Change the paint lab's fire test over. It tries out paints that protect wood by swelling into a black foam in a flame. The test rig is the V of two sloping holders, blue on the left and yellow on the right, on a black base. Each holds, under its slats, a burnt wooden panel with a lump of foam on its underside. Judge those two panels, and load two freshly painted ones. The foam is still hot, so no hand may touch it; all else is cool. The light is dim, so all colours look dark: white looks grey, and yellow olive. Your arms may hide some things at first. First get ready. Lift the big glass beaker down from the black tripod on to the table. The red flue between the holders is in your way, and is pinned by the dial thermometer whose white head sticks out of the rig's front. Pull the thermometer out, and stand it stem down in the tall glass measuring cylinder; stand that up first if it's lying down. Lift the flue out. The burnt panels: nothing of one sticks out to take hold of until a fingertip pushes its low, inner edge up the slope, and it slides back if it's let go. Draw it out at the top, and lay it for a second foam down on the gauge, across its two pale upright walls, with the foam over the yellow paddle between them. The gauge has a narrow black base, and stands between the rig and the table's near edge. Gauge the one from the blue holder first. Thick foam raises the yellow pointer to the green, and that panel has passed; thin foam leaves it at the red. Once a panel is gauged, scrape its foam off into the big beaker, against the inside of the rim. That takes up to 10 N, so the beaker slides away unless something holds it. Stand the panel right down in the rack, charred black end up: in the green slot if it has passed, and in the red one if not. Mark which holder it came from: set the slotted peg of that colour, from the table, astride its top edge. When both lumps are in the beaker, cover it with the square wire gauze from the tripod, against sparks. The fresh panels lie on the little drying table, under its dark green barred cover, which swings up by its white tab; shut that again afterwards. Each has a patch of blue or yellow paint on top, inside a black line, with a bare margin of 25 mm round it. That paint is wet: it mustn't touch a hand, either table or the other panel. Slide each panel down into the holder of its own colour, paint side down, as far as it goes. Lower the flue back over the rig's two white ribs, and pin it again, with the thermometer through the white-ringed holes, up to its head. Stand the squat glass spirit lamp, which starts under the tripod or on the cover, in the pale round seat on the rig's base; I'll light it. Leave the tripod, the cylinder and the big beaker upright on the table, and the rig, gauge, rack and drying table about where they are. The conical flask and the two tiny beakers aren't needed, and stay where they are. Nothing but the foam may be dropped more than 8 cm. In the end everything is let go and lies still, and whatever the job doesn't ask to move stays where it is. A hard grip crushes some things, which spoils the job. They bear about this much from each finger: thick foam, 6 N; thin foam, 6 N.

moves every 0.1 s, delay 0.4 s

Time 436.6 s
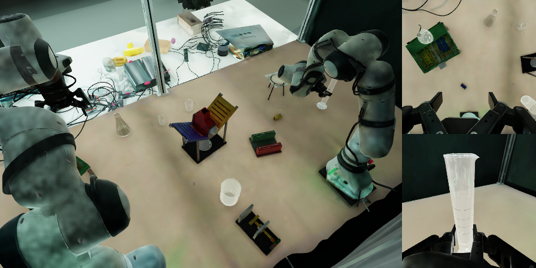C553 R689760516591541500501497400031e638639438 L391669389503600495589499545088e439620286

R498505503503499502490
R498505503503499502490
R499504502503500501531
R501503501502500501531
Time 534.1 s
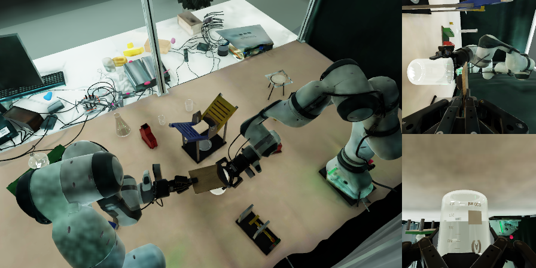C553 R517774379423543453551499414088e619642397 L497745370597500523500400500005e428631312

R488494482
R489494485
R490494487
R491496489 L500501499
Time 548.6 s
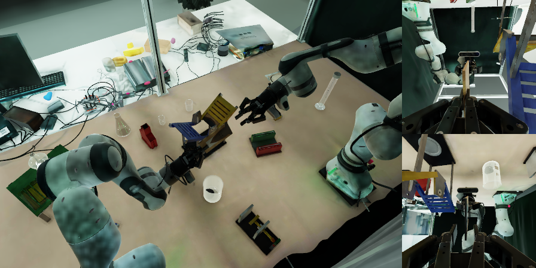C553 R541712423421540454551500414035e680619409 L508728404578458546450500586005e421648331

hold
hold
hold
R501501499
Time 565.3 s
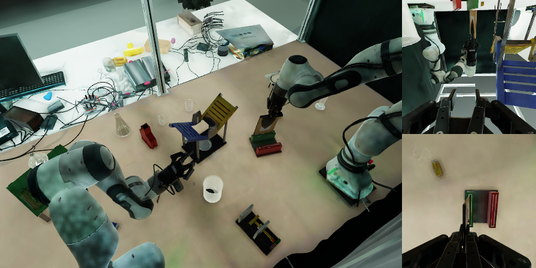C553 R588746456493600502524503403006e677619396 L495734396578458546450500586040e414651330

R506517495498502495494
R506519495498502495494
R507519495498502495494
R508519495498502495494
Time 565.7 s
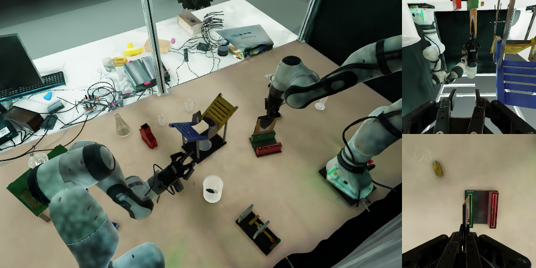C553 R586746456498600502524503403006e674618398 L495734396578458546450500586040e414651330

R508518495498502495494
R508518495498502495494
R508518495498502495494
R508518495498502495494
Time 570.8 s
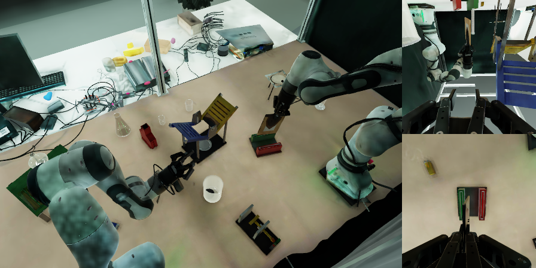C553 R591737449486599497523501403006e690621387 L495734396578458546450500586040e414651330

R490507516
R490504512
R491502510
R492501510
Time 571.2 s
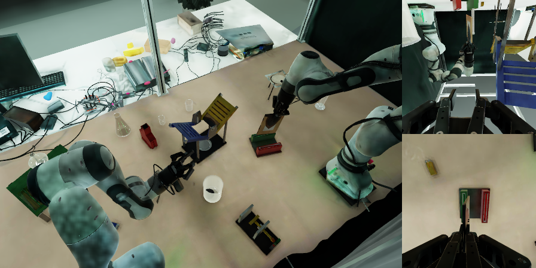C553 R592740453485599496524500403006e687620390 L495734396578458546450500586040e414651330

R493501509
R494504508
R496507506
R498509504
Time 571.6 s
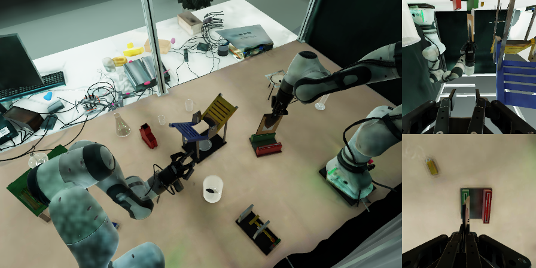C553 R591741454485599496524500403006e685619392 L495734396578458546450500586040e414651330

R499510502
R499510501
R500510500
R500510500
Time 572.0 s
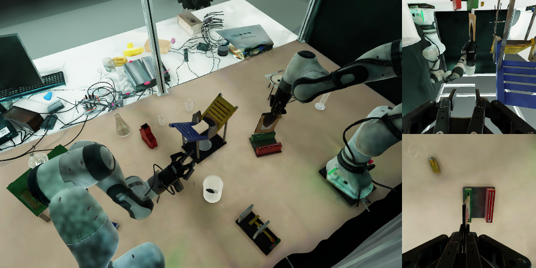C553 R589742456485599497524500403006e683619394 L495735396578458546450500586040e414651330

R501510499
R501508499
R501505498
R508504500
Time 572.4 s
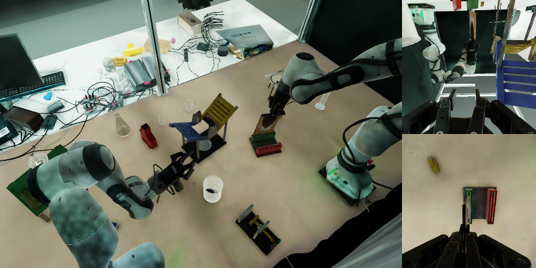C553 R589745457485599497524500403006e681619396 L495735396578458546450500586040e414651330

R514502501
R513502501
R512501501
R510500500
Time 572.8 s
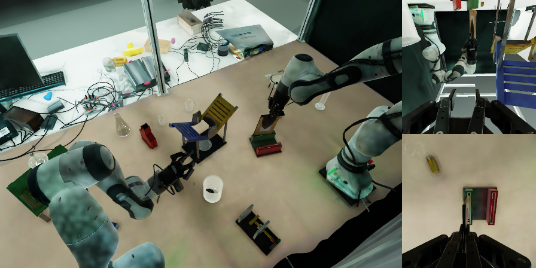C553 R589746457485599496523500403006e679619397 L495735396578458546450500586040e414651330

R508499499
R506499499502500499494
R504500498502500497494
R501501498503500496494
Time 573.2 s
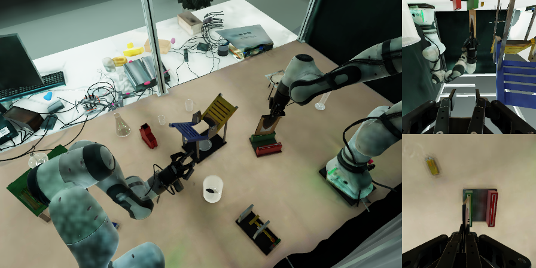C553 R590747458485599496524499403006e679619397 L495735396578458546450500586040e414651330

R499502497503500494494
R498502497504500492494
R496503498503500491494
R495503499503501491494
R495504500502501490494
R496504500502501490494
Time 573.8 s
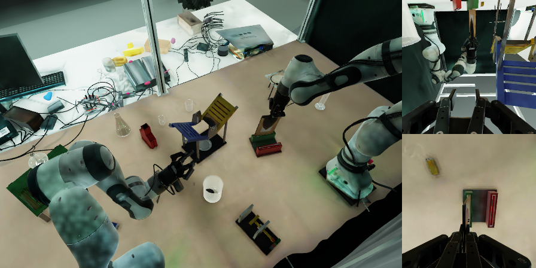C553 R590747457487599497524500403006e679619397 L495735396578458546450500586040e414651330

R495504500502501490494
R497504500501501492494
R498505500501501493494
R500507500501501495494
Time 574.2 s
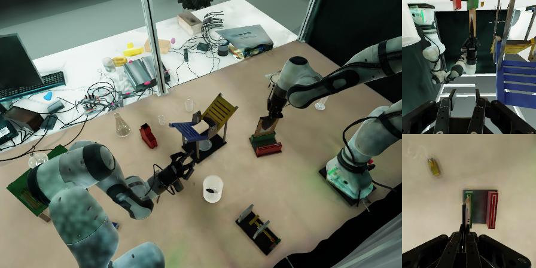C553 R588748456492600499525501403006e676618397 L495735396578458546450500586040e414651330

R500508501501501495494
R501508501501501496494
R501506501501501496494
R500504501501501497494
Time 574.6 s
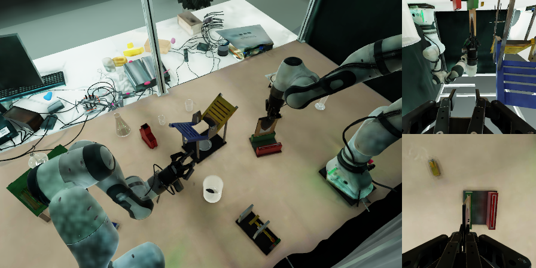C553 R587749456496600500525501403006e674618399 L495735396578458546450500586040e414651330

R500503500502500497494
R500502500502500497494
R500502500502500497494
R500501501502501498494
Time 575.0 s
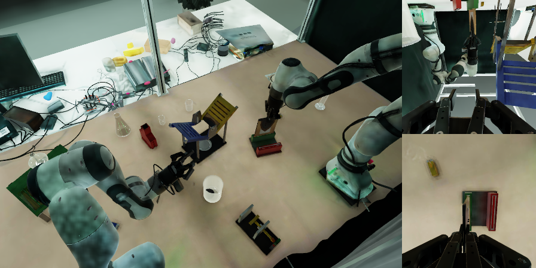C553 R587750456497600499524500403006e672619400 L495735396578458546450500586040e414651330

hold
hold
R501500502
R502500501
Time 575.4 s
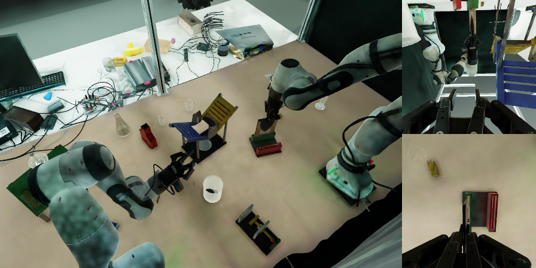C553 R587751456499600500525500403006e672619400 L495735396578458546450500586040e414651330

R502500501
R502503501 L491489496501502505460
R502507501 L482479492503504510460
R502511501499500501494 L473469487504506514463
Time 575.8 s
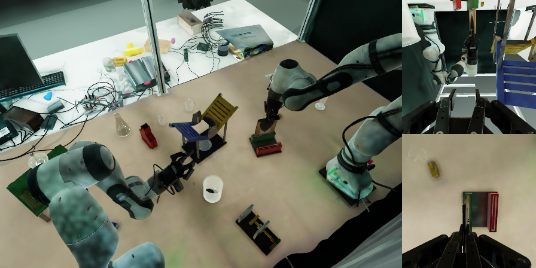C553 R587751456499600501524501403006e671619401 L495735396578458546450500586040e414651330

R501514500 L468462483504507518473
R501516500 L466460479504507520484
R501516499 L468461476503507520494
R501512499 L469463474503507521500
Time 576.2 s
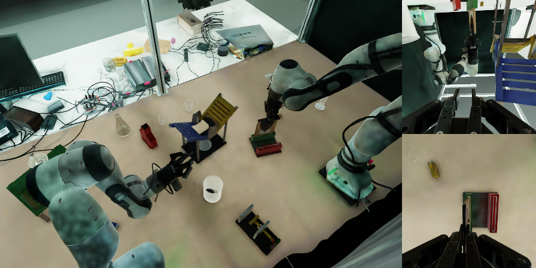C553 R587752456500600501524501403006e671619401 L493733396580459544451497587022e415648328

R501508499 L470465474503506521500
R501504499501499503494 L471467475503506520500
R501502499501499503528 L471468476503505520500
R501502499501499503528 L470469476503505520500
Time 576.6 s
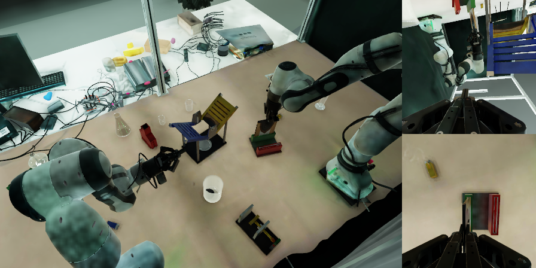C553 R587755456500600500523500403006e669619403 L483721394589470535459484590000e420635315

R500500499500499502527 L472470478503505519500
R501499498499499501518 L473469483503506522500
R501498497499499501509 L474467488504507524500
R500483497 L482471495503506523500
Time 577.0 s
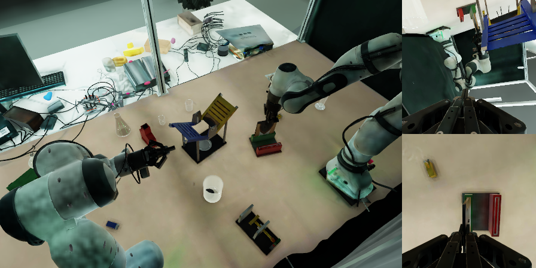C553 R587757457499600500523501403011e668619404 L473710390595485527470473591000e428625301

R500468496 L488477501503504522500
R500454496 L493485505502503520500
R501459494 L496495504501502515500
R497460496499496502500 L504499512501502517500
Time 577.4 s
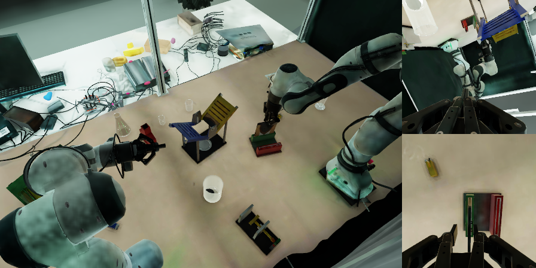C553 R588757457498600501524501403034e668619403 L466700386598504521482463591000e437621289

R493464497500492504500 L510502521501502521500
R489473499500487506500 L519504531501501524500
R486480500501485507500 L525504536501501525500
R487487500500486506500 L523505532501500522500
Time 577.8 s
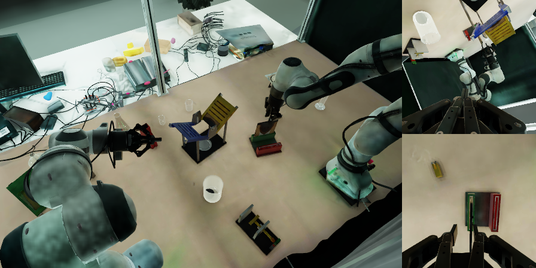C553 R587748458496600502525503403034e674618399 L464693387596520518492458590000e443619282

R485490501501486507500 L522507532501500521500
R483492502502485508500 L520509534501499521500
R484493502502485508500 L517510533501499519500
R484494502502485509500 L519509535501499519500
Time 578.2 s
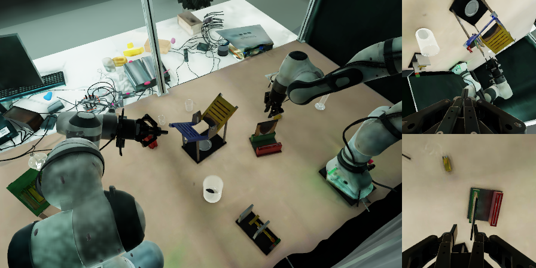C553 R585741459490599504536507407034e678619395 L470693396590540517503455589000e447619280

R484495502502484509500 L520510538501499520500
R486495501501485508500 L518510537501499518500
R485496501502485508500 L521510540501499518500
R484496501502485509500 L521511543500499518500
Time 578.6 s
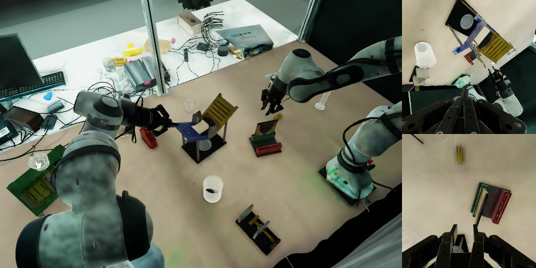C553 R581738461481598504549513414034e680619396 L478693405580557519512454588000e450619280

R484497501502486508500 L519511541500500516500
R484497502502484508500 L521513543500501517500
R482497503502483509500 L521516545501501517500
R483498503502485507500 L518516541500501514500
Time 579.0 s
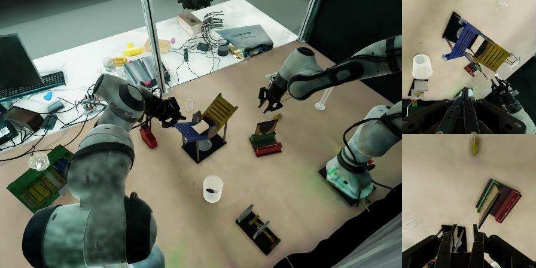C553 R577736462472596504560521423034e681619398 L485694414567571521520455587000e451619282

R481498504502485508500 L519522541500503514500
R478497505502483509500 L519528541499505515500
R479497505502486507500 L515526536499504512500
R478496507502485507500 L516532535499506511500
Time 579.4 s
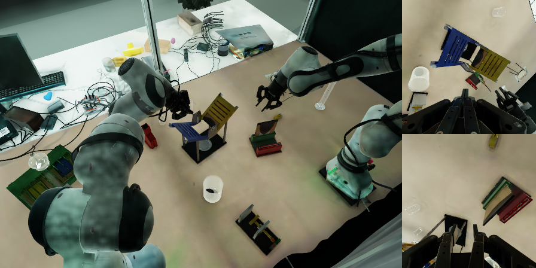C553 R574734463462593501569529434034e682619401 L492696423551583522530459586000e449621290

R476495508503484508500 L514538533499508511500
R477496507502485507500 L510537529498508510500
R477496507502485507500 L509542526497509509500
R477496506501485507500 L506547523496510510500
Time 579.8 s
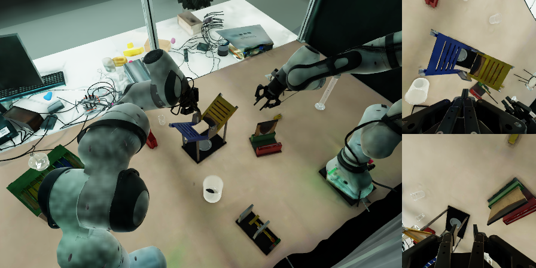C553 R571733464454589498576537446034e682619404 L498702431537591520540465585000e446624301

R477495505501484507500 L503549520495511511500
R477495505501484507500 L503552518494512511500
R477495505501484507500 L503553518494512511500
R476495505501484507500 L502554517494512511500
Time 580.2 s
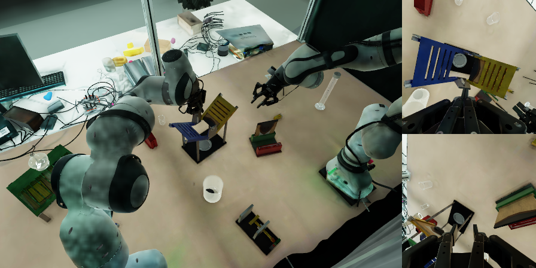C553 R567732467447585495579546459034e681619407 L502711437527595517552471580000e445629313

R480496503500488505500 L500541514495509508500
R479496504500488505500 L499542514495510508500
R479496504500486506500 L498543514495511509500
R477495504501484507500 L498548515495513511500
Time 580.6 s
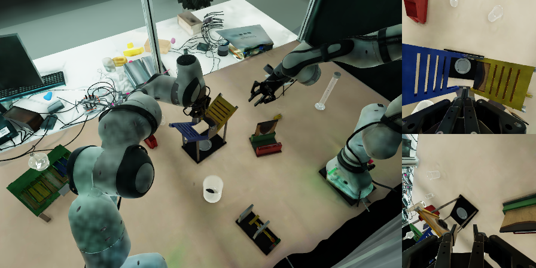C553 R564730468442581489580554473034e678619409 L504725440517598511564480574000e446637323

R480497505500488505500 L499540513496511508500
R478496506501486506500 L498528510496507504500
R475495506502482508500 L495516508497504502500
R472493507503479510500 L491507507498503501500
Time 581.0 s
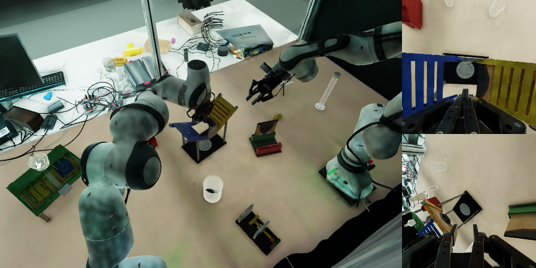C553 R561729469438577483579560484034e675619411 L505736443509599507572489569000e449644331

R471493510503477511500 L490504505498502501500
R470494511504476512500 L491505503498502501500
R470495512504476512500 L494506502
R476499510502483507500 L497506502
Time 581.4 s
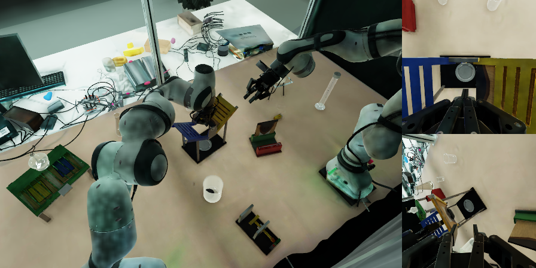C553 R557727470435572476575566497034e671620413 L507743445505600504576493565000e451649336

R478500510502484506500 L499505501
R480500509502484506500 L500502500
R481498508501484506500
R485500507500488504500 L500498499
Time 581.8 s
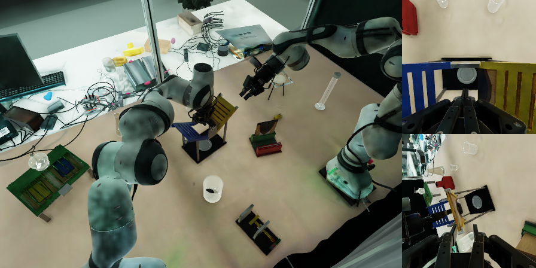C553 R552724472432565465564575515034e663621416 L505744446504600503577495563000e451650337

R486501507500490504500 L500498499
R486501505500490504500 L500498498
R486499505500488504500 L500499498
R485499505500488504500 L500499498
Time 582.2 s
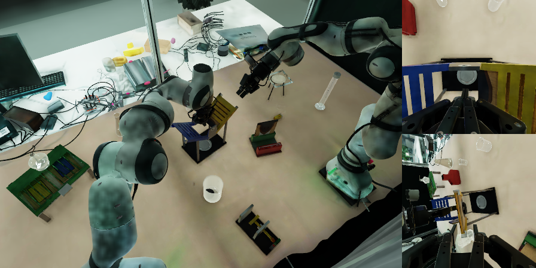C553 R548722474433561458556579526034e656623419 L505745446504600503577495563000e451652338

R486500505500489503500 L500499498
R488502503500492501500 L500499498
R491504501499495500500
R493504500498497499500
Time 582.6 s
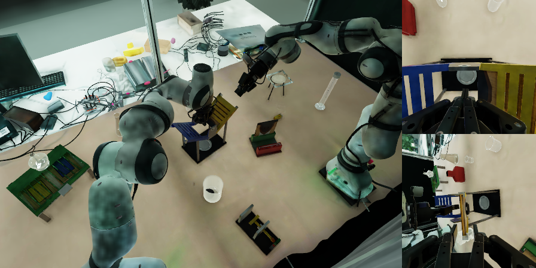C553 R546721475434559453549581533034e651625421 L505745446504600503577495563000e451652338

R494503499498497499500
R494502499498497499500
R495503499498498499500
R496503500
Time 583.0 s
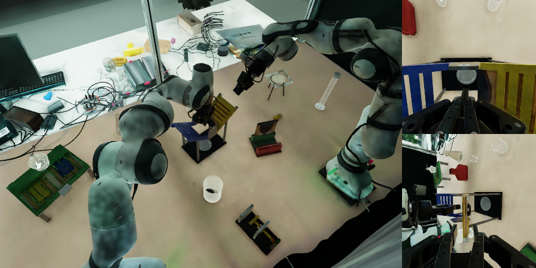C553 R544721477435558451545581537034e648627423 L505745446505600503577495563000e451652338

R498502500
hold
hold
R500498499
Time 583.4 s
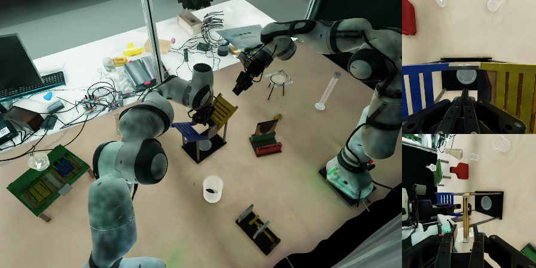C553 R543721476436557449544582537034e646628424 L505745446505600503577495563000e451652338

R500498499
R500498499
R501498499
R501498499
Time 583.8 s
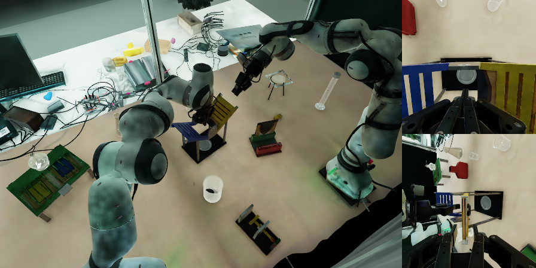C553 R542722477437558448544582537034e645628425 L505745446505600503577495563000e451651338

R501498499
R501498499
R501498499
R494504493 L501514501
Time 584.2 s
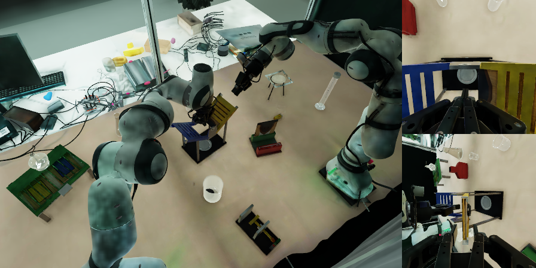C553 R542722477437557448544582537034e645628425 L505745446504600502577495563000e451651338

R488509488 L501528502
R482514483 L502541504
R480520482 L505549507
R485521488 L506540509
R491519494 L507527510
R497514500 L506514510
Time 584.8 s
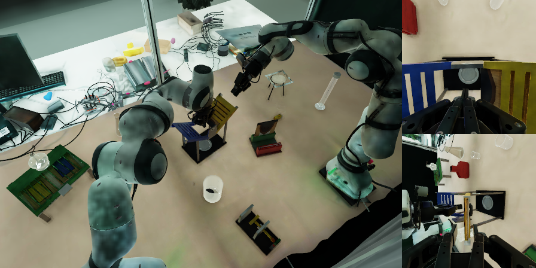C553 R540722474437556447544583536034e645629425 L505747444503600502578496563000e451651338

R499511502 L506505510
R499509503 L506503510
R500509501 L505503510
R500507500 L505503509
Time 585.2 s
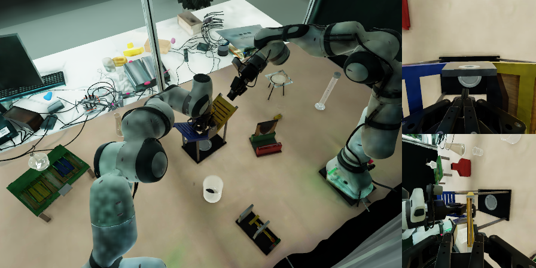C553 R536724470437556446543583535034e643629424 L504757444504600500578497563000e451654340

R500505499 L503503507
L503503506
L506498508501500499500
L509494510502500498500
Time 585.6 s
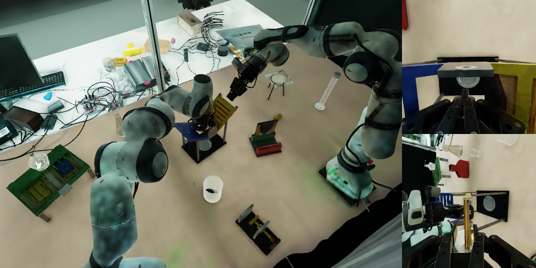C553 R536726471437557448545582536034e642629424 L505758445504600502578496563000e451655340

L512489512503500497500
L514487512503500496500
L514487511503500496500
L514488509502500496500
